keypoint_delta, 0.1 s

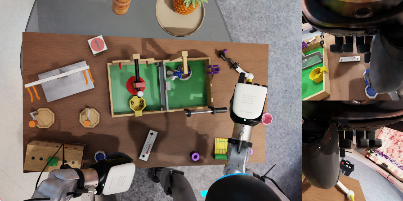R 418 745 21, 45 71 54, 6 58 -81, 34, tips -30 -70 206, -28 -122 215, -11 -72 124, 12 -75 124, 33 -86 130. L 13 759 -229, 1 100 -1, 96 -1 -28, 33, tips 3 78 200, 4 128 208, 10 76 122, 32 81 120, 54 87 122. Camera 1016, 18 98 -5, 98 -18 0

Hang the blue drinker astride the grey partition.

R493490505501495504500494514r500500500 L499507500504501497491500502t500501500i500500500
